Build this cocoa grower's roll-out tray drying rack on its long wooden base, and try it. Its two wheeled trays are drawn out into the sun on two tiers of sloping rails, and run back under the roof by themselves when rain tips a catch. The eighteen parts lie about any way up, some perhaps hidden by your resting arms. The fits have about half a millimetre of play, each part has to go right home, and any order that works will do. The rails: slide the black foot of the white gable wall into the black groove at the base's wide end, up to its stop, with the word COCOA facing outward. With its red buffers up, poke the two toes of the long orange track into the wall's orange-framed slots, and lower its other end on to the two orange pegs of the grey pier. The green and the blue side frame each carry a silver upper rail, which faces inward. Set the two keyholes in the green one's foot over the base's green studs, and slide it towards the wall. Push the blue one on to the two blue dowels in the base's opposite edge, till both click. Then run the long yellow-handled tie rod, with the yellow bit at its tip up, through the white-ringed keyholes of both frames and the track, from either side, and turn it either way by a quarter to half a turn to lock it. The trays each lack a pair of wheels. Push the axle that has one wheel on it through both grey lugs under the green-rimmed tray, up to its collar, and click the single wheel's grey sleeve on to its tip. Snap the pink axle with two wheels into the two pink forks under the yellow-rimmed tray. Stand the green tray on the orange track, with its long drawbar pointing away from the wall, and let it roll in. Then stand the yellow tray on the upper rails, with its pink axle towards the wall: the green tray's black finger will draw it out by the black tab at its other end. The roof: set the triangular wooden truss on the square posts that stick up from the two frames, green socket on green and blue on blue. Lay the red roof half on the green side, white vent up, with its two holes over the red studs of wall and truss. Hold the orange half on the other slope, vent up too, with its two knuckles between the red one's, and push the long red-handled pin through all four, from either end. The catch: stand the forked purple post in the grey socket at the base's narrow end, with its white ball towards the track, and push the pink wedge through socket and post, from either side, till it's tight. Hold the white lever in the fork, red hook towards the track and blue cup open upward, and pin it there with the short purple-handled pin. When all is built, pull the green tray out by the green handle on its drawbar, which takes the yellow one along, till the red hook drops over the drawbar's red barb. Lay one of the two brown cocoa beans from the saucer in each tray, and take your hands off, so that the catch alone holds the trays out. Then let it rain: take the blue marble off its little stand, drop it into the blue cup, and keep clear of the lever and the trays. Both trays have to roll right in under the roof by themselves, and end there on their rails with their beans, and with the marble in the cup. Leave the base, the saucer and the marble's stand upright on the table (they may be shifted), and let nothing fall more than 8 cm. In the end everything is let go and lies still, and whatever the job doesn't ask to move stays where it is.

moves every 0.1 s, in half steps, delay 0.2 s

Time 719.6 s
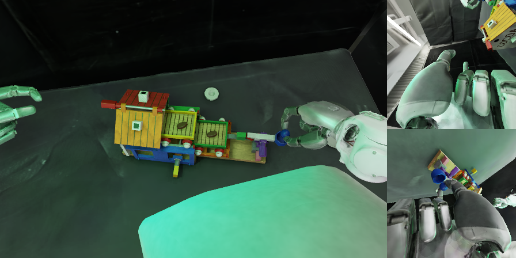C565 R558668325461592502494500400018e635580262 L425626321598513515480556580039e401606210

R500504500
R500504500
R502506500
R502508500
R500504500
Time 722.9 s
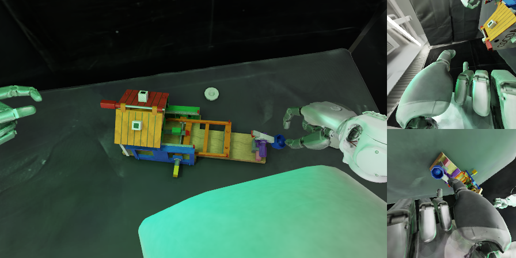C565 R560668325462592502494499400030e636579261 L425626321598513515480556580039e401606210

R508472502
R503484503500502500508
R500494502500502500508
R500498500500500500505
hold
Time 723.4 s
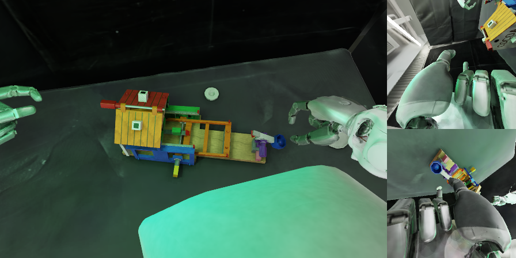C565 R562662325462592502494499400035e638579256 L425626321598513515480556580039e401606210

hold
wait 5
R500502500e500502500
R499502504495502503500e500506502
R498502510488504508500e499510504
R497500514481506512500e499512506
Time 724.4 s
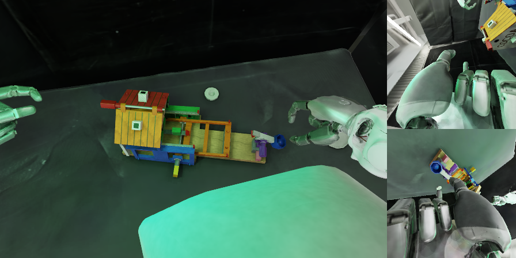C565 R562662325461592501493498400038e638580256 L425626321598513515480556580039e401606210

R495496513478508515500e499516506
R492490517475508521500e499520506
R489482520471508526500e499522506
R487472522470508532500e499524506
R489460522471510538500e500526502
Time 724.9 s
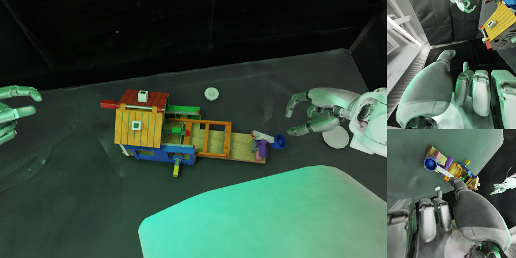C565 R560660329447584487489478403038e638584257 L425626321598513515480556580039e401606210

R490448524474510543500e500524500
R495438530477508546500e500524500
R501430531479508546500e500524498
R510426529483508547500e501522496
R518424529488508544500e501518494
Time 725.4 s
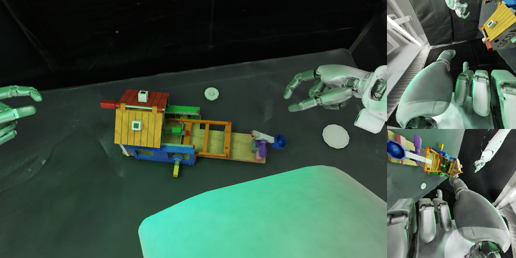C565 R558646336419553475496452412038e638590258 L425626321598513515480556580039e401606210

R522428528491508541500e501516494
R522440521492506533500e501514496
R519456515497504524500e500510498
R514474509499502514500e500504498
R507492504499500506500e500502500
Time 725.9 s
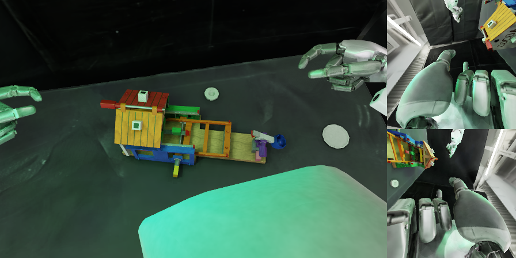C565 R562628343404517477510445417038e638594257 L425626321598513515480556580039e401606210

hold
hold
hold
hold
hold
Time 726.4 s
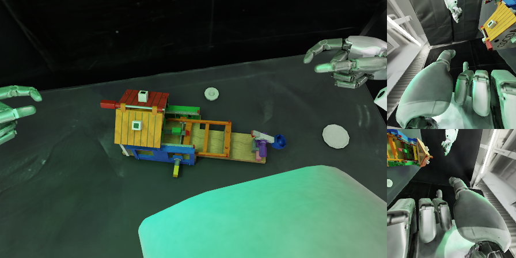C565 R564626344404513477512445417038e639595256 L425626321598513515480556580039e401606210

hold
hold
hold
hold
hold
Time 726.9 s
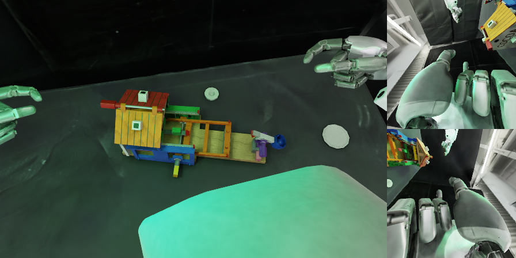C565 R564626344404513477512445417038e639595256 L425626321598513515480556580039e401606210

hold
hold
hold
hold
hold
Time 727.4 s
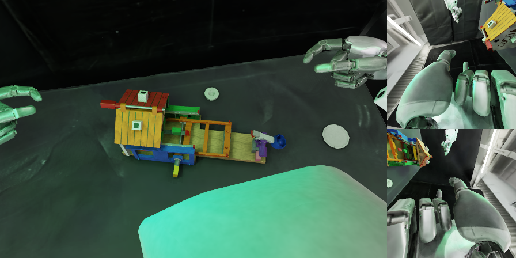C565 R564626344404513477512445417038e639595256 L425626321598513515480556580039e401606210

done
